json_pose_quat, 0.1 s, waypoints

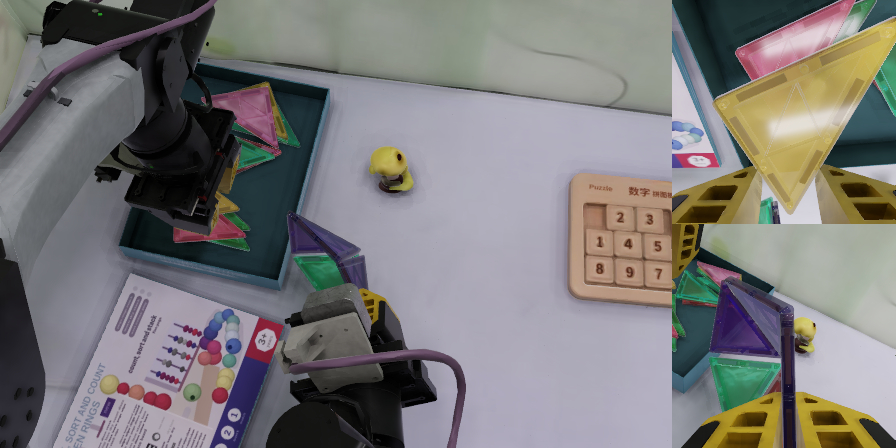R 248 0 119, 94 13 -32, 25 -90 36, 5. L 342 146 87, -4 -21 -98, 98 -20 0, 27. Camera 56 -2 817, 35 4 -94, 11 -99 0
{"right": {"position": [0.248, 0.000, 0.119], "rotation": [0.074, 0.784, 0.213, 0.578], "gripper": 0.005}, "left": {"position": [0.342, 0.146, 0.087], "rotation": [0.067, 0.772, 0.627, -0.082], "gripper": 0.027}}

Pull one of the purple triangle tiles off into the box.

{"right": {"position": [0.249, -0.010, 0.128], "rotation": [0.073, 0.790, 0.166, 0.586], "gripper": 0.000}, "left": {"position": [0.347, 0.148, 0.048], "rotation": [0.000, 0.775, 0.632, -0.005], "gripper": 0.013}}
